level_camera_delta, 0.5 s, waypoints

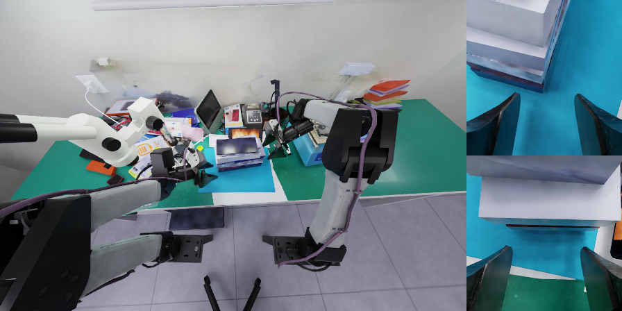R 139 510 314, -81 55 -19, -21 4 98, 67. L -100 513 221, 86 33 38, 41 -2 -91, 55. Camera 562, -2 87 50, 100 3 0

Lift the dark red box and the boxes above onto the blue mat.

R487503505504503499499 L512504513502497500501
